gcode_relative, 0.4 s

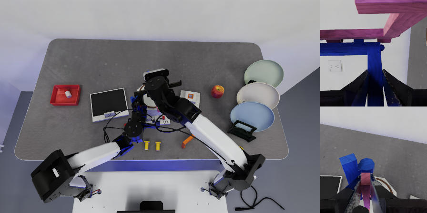R 383 -8 340, 84 22 -50, 25 -97 1, 10. L 361 44 245, 100 -10 -1, -1 -1 -100, 18. Camera -1 -6 942, 41 -4 -91, -2 -100 3

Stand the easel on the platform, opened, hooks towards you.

T1 G91 G1 X0.0 Y-0.3 Z-0.2 A-0.1 B0.0 C-0.1 S0.0
T2 G91 G1 X-0.7 Y-0.8 Z-16.1 A0.0 B0.0 C0.0 S0.0
